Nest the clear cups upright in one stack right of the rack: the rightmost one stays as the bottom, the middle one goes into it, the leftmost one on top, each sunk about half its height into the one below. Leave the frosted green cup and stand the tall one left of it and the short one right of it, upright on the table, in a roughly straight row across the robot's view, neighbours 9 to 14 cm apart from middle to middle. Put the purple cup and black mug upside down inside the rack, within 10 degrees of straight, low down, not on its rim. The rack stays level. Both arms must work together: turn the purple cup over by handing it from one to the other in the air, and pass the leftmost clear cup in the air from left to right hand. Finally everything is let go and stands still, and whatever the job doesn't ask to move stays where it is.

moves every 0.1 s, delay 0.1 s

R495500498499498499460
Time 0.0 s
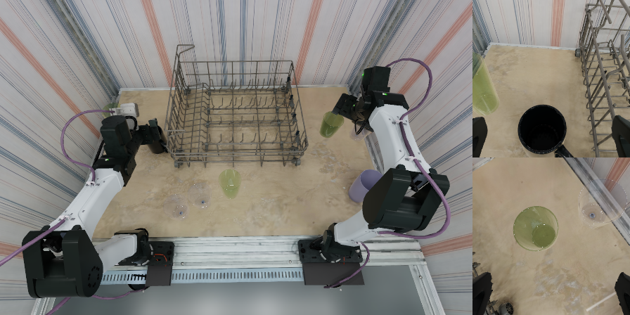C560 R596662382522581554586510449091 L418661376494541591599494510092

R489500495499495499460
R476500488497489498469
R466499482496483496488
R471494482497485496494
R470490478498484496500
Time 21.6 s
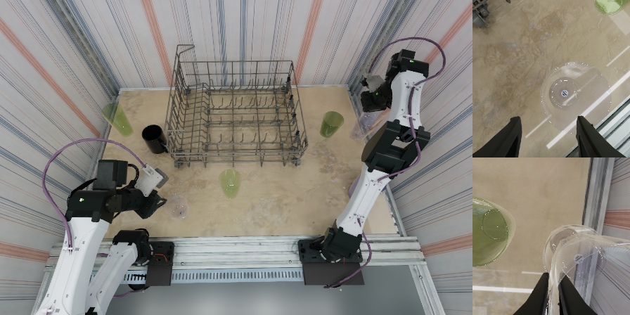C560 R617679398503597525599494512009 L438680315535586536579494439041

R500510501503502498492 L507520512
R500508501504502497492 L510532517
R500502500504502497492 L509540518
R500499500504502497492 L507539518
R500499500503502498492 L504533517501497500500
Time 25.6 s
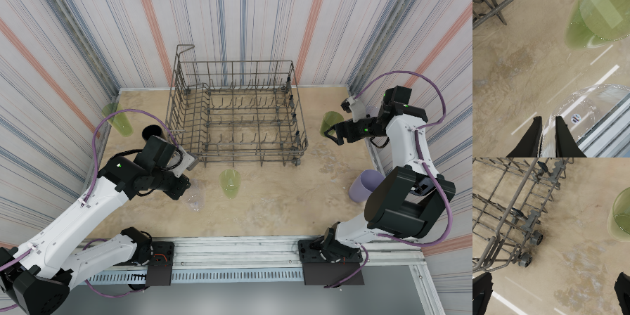C560 R579667369456576548586519547090 L461674324536590525578486440010

R465482483519485513500 L519475505498492501490
R464482481520485514500 L519476507498491501490
R466484480519486513500 L519477507499492501490
R466483479519486514500 L521478509500491501490
R466482478520485514500 L522479510500491502490
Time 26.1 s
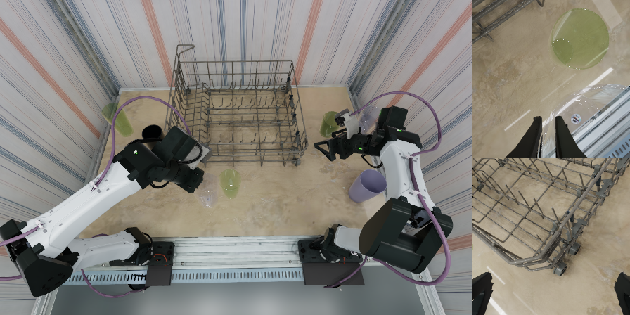C560 R567665358441561553577522560090 L471668326533591524582485444010

R469484479518485514500 L521480510501491502490
R468483476519485514500 L522482512502491502490
R467484474519484514500 L523484512503490502490
R469485475518485513500 L521485512503491502490
R469485474519483513500 L523487513504491501490
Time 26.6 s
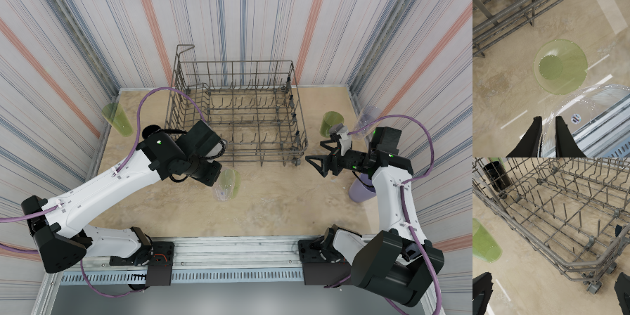C560 R556664347428544553566521572090 L482664329529592526586487450010

R468486473519482513500 L524487515505491501490
R471488474517483512500 L522487514505492500490
R469487474517482511500 L526488515506493499490
R469487476517481510500 L527488515507493499490
R471489478515482509500 L527487515507494498490
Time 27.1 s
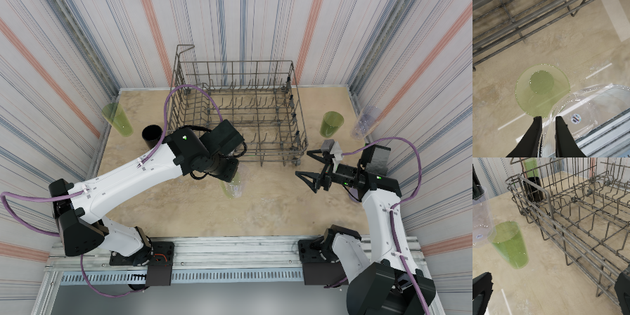C560 R545663336416528546551514585090 L492664332524592530589491456010

R474488484512485508500 L526486516508494497490
R477486489510487506500 L523485517508495496490
R479486492509488505500 L522484517508495496490
R483487495508490504500 L521485515508496496490
R487490496506492504500 L517485514507496496490
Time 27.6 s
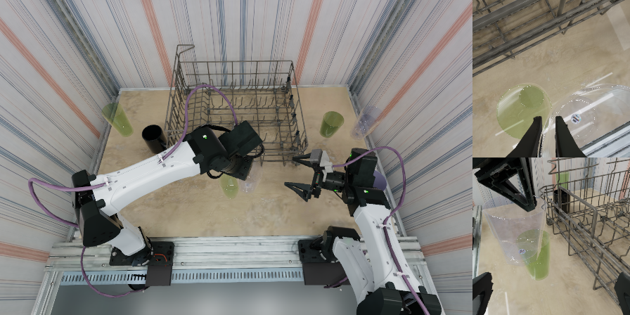C560 R535662330408519534535505593090 L501664335523591535591493459010

R490491498505494503500 L515486512507497496490
R492492499504495503500 L514485512506497496490
R493493500504496502500 L514485512506497496490
R494494500503496501500 L515485512506498496490
R494494500504497501500 L514486512506498496490
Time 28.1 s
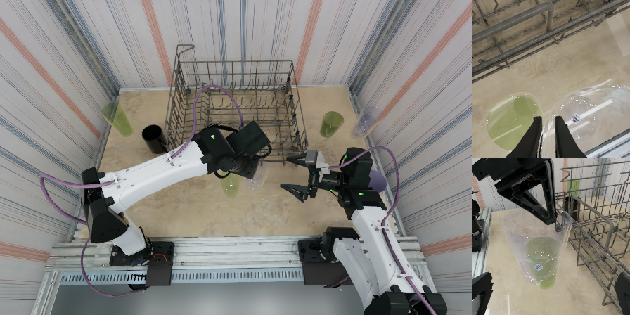C560 R531660328405516528529503596090 L505664336524590537591493460010

R496495501503498501500 L511486511506498497490
R497495503503498501500 L509486510506498497490
R499497503 L507486509505498497490
R499498503 L506487509505498497490
R499498503 L506487509504498497490
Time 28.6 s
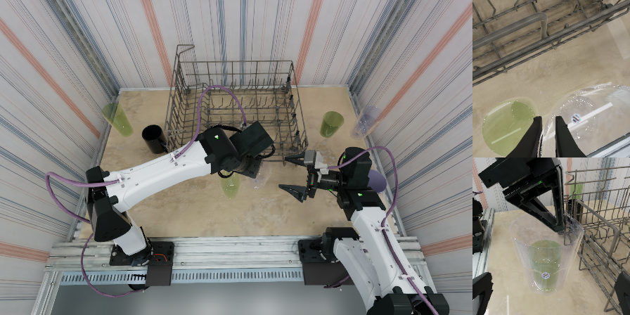C560 R530659327405515527527501596090 L507664337524589539592493460010

R499498503 L506487509504499497490
R500498502 L505489507504499497490
L502494505503499499490
L500497502
L500498501
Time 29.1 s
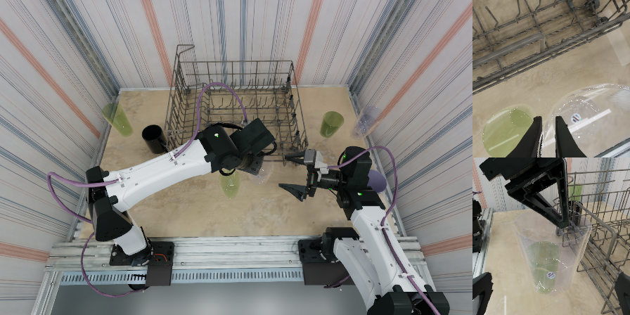C560 R530659328405515527527499596090 L508661339525587543592492461010

R499498498
R499498498
R500498498
hold
hold
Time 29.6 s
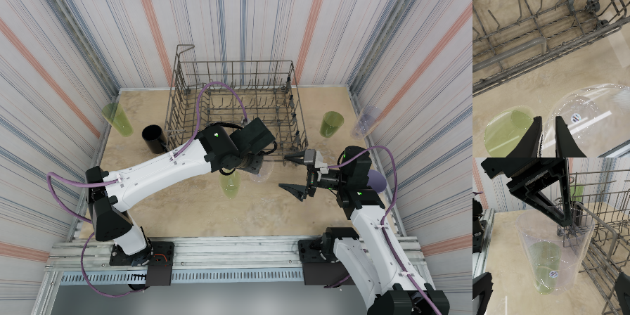C560 R530659328405514526526499597090 L508660339525587543592492462010

hold
hold
hold
R497498504501502500500
R494497508501504499500
R488496516501506500500
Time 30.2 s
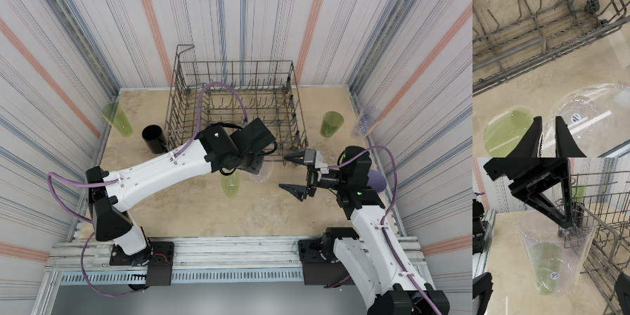C560 R529658328404514525525499597090 L508660339525587543592492461010

R484498524501510500500
R480501525500510500500
R479505524499510500500
R480506521499509500500
R481505519500508501500
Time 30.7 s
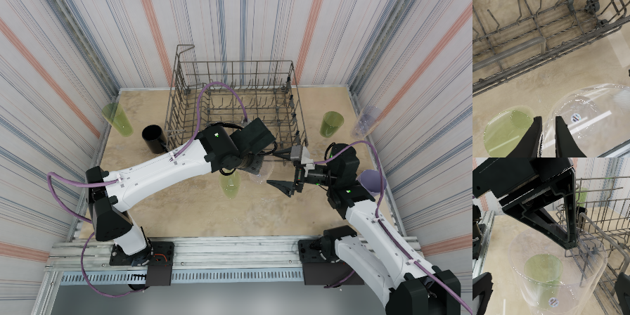C560 R519657331404514524524498597090 L508660339525587543592492461010

R489503517500508501500
R491503516500508501500
R492502513501507501500
R490503512501506501500
R493503511500506501500
